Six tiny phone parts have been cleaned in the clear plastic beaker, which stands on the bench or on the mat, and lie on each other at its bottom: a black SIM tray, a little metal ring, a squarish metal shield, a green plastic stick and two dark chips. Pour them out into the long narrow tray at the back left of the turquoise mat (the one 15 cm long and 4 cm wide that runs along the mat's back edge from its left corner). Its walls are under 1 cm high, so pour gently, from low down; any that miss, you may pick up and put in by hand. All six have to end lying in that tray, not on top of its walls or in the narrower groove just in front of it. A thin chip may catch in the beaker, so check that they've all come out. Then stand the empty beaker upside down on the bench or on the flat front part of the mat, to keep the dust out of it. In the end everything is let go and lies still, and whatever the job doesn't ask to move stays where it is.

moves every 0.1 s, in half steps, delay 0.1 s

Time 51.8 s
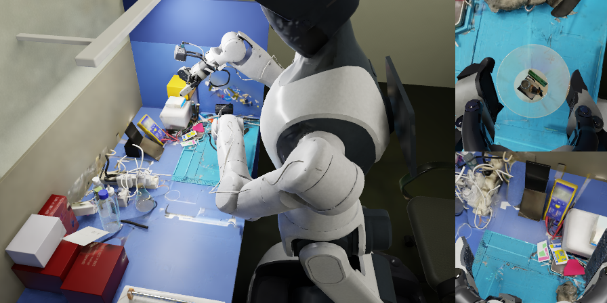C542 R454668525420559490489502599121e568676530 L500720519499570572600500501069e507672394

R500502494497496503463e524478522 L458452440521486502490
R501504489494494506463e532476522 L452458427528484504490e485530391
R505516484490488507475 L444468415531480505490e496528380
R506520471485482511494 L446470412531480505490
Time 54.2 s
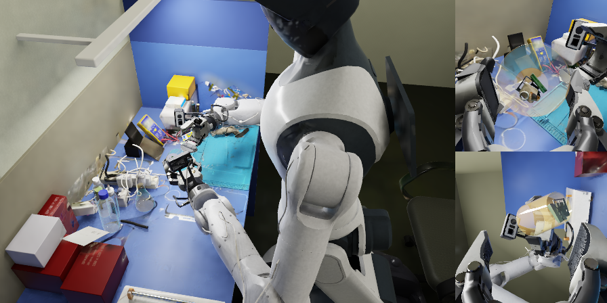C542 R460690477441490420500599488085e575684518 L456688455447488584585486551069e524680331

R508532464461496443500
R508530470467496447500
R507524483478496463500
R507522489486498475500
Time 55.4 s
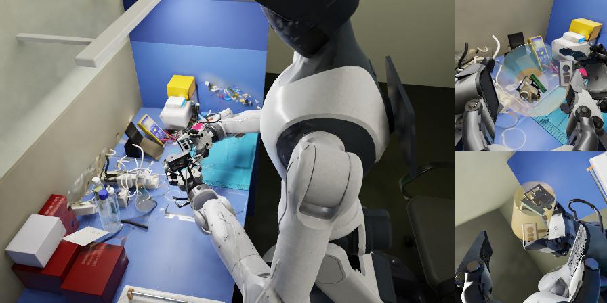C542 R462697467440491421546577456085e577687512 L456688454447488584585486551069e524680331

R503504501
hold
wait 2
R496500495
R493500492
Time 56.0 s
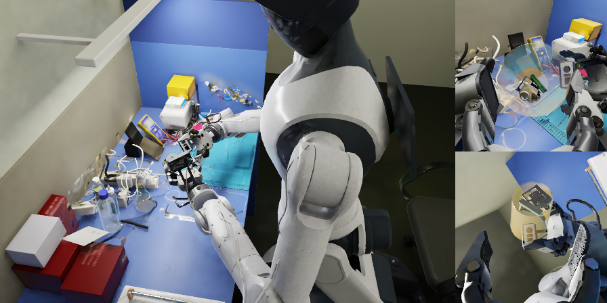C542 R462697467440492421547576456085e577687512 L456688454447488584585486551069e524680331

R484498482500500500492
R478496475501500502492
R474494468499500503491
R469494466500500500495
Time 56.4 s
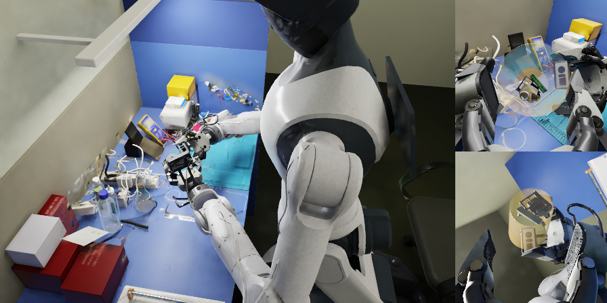C542 R459697464440492420547576456078e574688511 L456688454447488584585486551069e524680331

R471494467
R474492470
R481496479
R487496485
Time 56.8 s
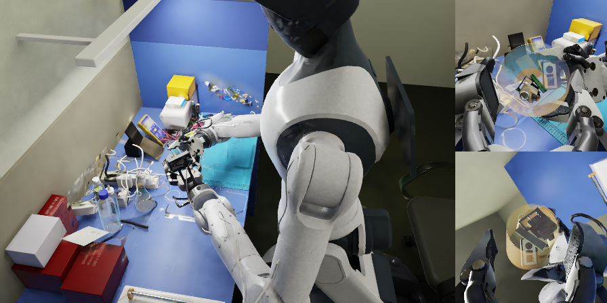C542 R454696458440492420548576456075e570690508 L456688454447488584585486551069e524680331

R494498494501500502460
R497500497501500502460
R497500499500500500460
R497500499500500500460
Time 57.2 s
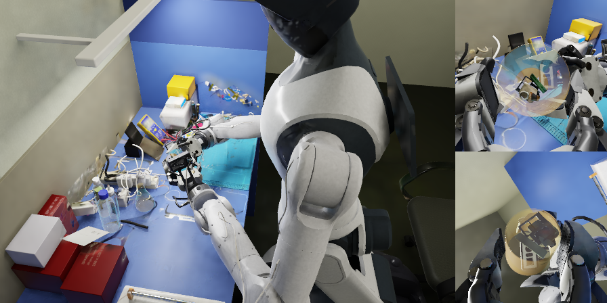C542 R453696456440492420547577456058e569690507 L456688454447488584585486551069e524680331

R498500501500500500460
R498500501500500500460
hold
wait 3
L503500501500500500532
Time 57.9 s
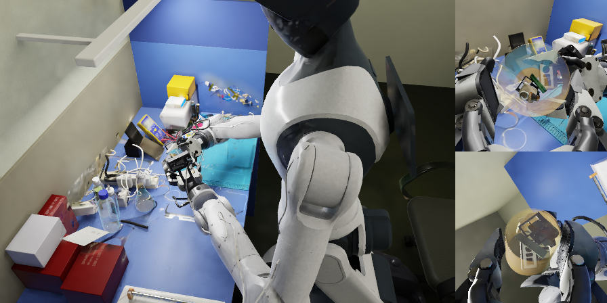C542 R453696456440492420547576456058e568690507 L456688454447488584585486551069e524680331

L503500501500500500532
L503500501500500500527
L500500500500500500509
L500500500
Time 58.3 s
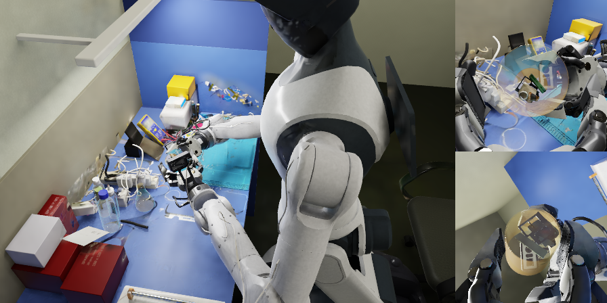C542 R452696456440492420547576456058e568690507 L456688454447488584585486551099e524680331

hold
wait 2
L505500494
L507500489
R501502510502502499490 L514502477
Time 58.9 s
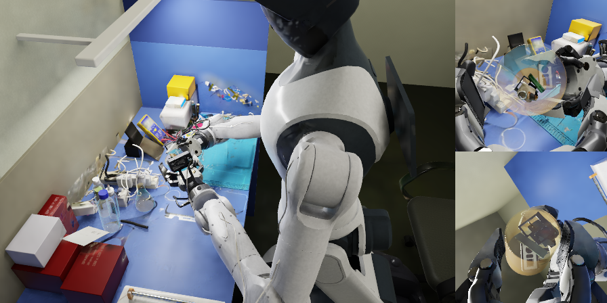C542 R452696457440492420547576456058e569690507 L457688454447488584585486551100e524680330

R503506522506504498490 L519500467
R505516549514508491490 L522500457498500501505
R506524567520512490490 L525498451500500500505
R506528588526514488490 L523500453
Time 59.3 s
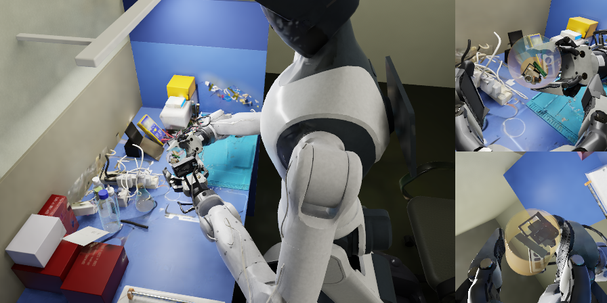C542 R453698463436499423548578459058e571689510 L461688447448488584585486551103e527677324

R509534598527514485490 L524502461
R508534602529516487490 L516500472
R509538598529516485490 L509500481
R509542589527516485490 L503500489
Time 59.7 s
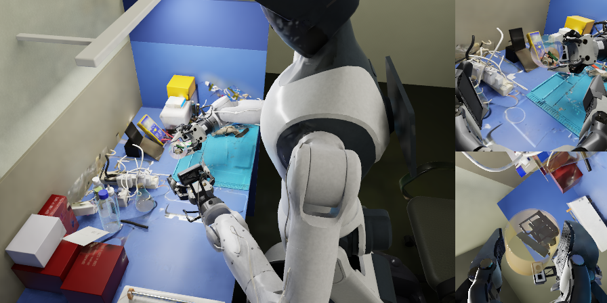C542 R454704482429520432552580469058e576685516 L465688441448488585585486551104e530673318

R507546584527514485490 L499500496
R509552577525514486490
R507552577526514488490
R508556575525514486490
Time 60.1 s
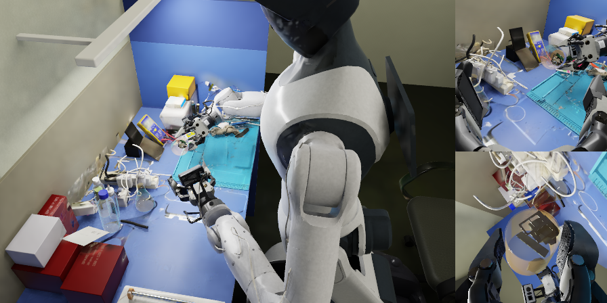C542 R454714499425538445557580479058e579682520 L466688440448488585585486551104e531673317

R508554575525514486490
R507548565521512487490
R508542558517512488490
R504530541512508492490
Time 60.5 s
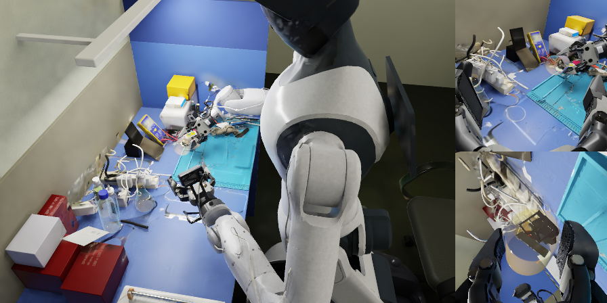C542 R456724513425553460562577486058e580681522 L466688440448488584585486551104e531673317

R502520527509504495490
R502510512
R501504504
hold
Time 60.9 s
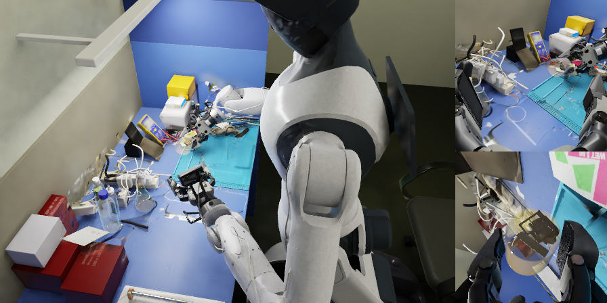C542 R456727518426557465564576488058e579680523 L465688440448488584585486551104e531673317

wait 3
R500502500502500499490
R500504500506500498490
R501506497510500499490
R500508494515500500490
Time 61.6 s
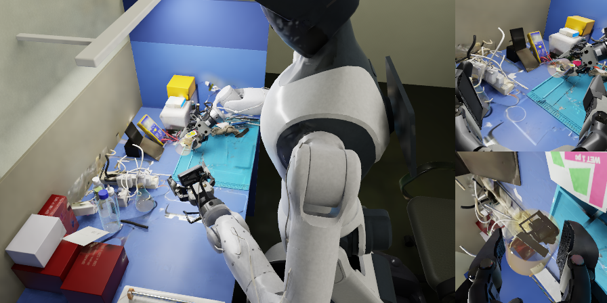C542 R456728518426559467564576490058e579680523 L465688440448488584585486551104e531673317

R502510493518500499490
R503510491520500498490
R504508492520498498490
R502506493520498498490
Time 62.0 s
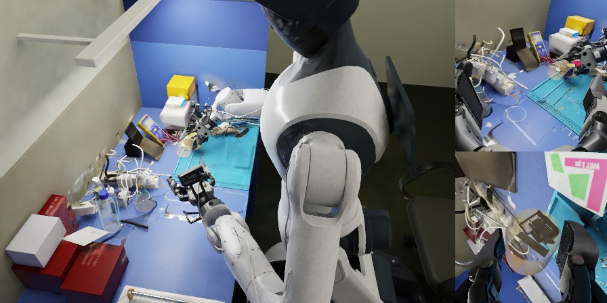C542 R456730518426564476565576501058e580680523 L465688440448488584585486551104e531673317

R501504497522500497490
R501502497523498499490
R501500497521498502490
R502500499521498502490
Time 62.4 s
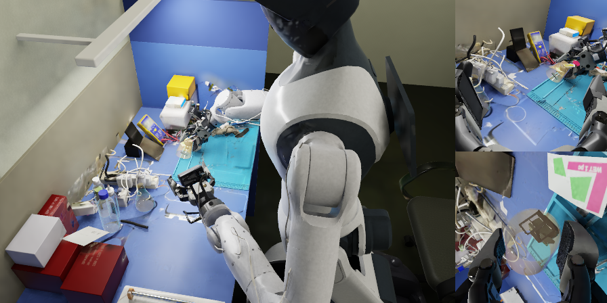C542 R456730519427567487566574514058e581680523 L465688440448488584585486551104e531673317

R504498499521496502490e506490513
R504496501520496504490e507488515
R503494503522496504490
R503496501522496504490
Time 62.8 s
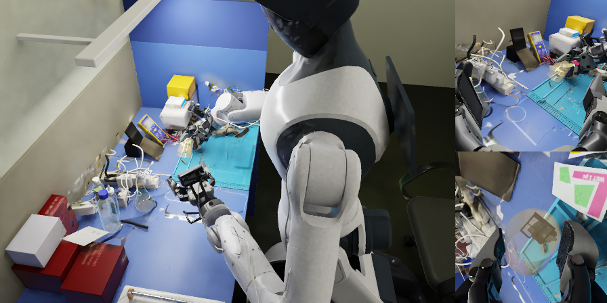C542 R456730520426567496564572526058e582679524 L465688440448488584585486551104e531673317

R502494499520496504490
R504494499520496504490
R501494497521496506490
R501496496521494506490
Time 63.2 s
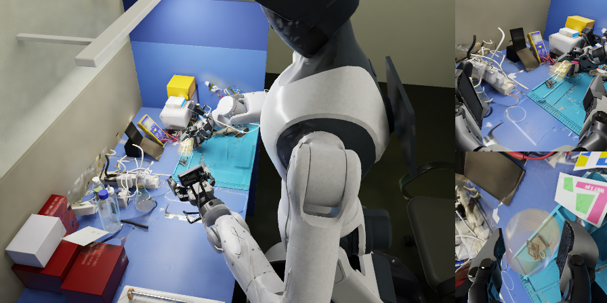C542 R456728521423564505560569539058e583677525 L465688440448488584585486551104e531673317

R503498495520494504490
R503496495520494504490
R500496492521490506490
R499496490523488506490
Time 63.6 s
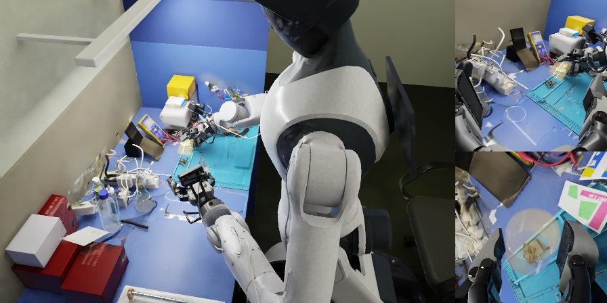C542 R456727520420559511555565552058e583676526 L465688440448488584585486551104e531673317

R501496491525488505490
R499494490525486507490
R497494490525486507490
R500494492526486504490
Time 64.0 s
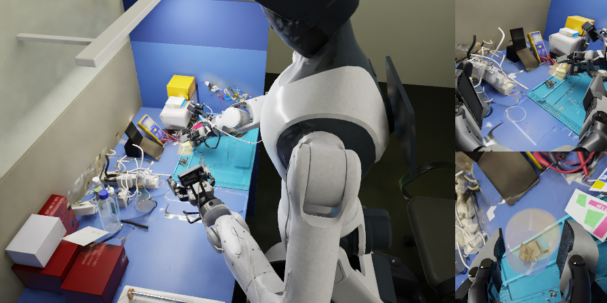C542 R456726519416553514547556568058e583674529 L465688440448488584585486551104e531673317

R498492492528486502490
R497490490528486502490
R495488489528486502490
R496490489528484502490
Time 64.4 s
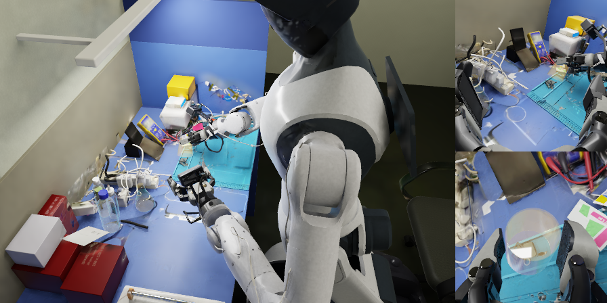C542 R455724517414548516539542582058e582671532 L465688440448488584585486551104e531673317

R496488489528484502490
R496486489527486500490
R496482487523488499490
R494478487521488500490
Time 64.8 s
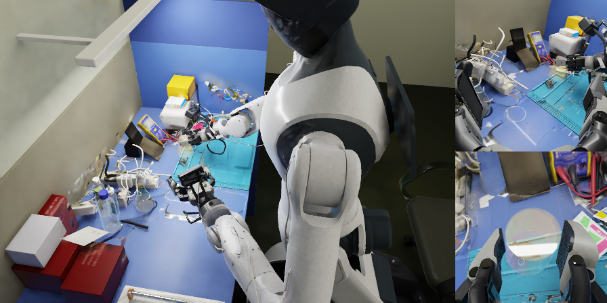C542 R455722515412545516530524592058e579669536 L465688440448488584585486551104e531673317

R495482491515492500490
R496486495510494499490e498498501
R499492496504496501490e503502497
hold
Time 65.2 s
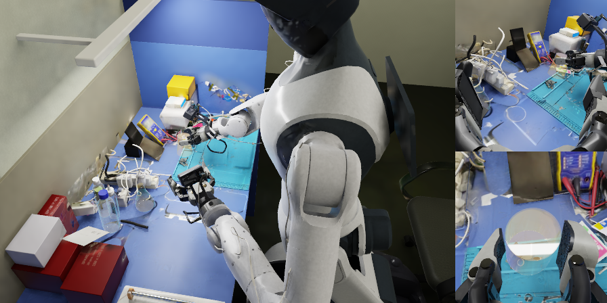C542 R454719514412544516525515596058e578667537 L465688440448488584585486551104e531673317

hold
hold
hold
R510502499502500499490
R520502498
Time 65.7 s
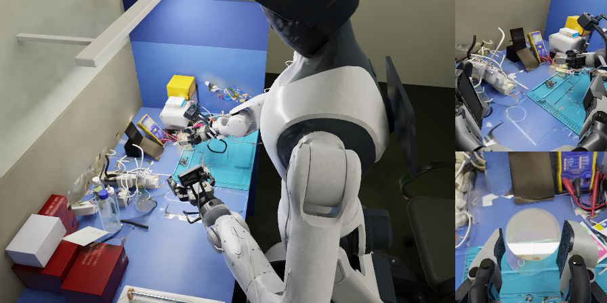C542 R454719514411544516524515596058e578667537 L465688440448488584585486551104e531673317

R542502500506494498490
R558504499510492497490
R579508499513490496490
R589510498514488498490
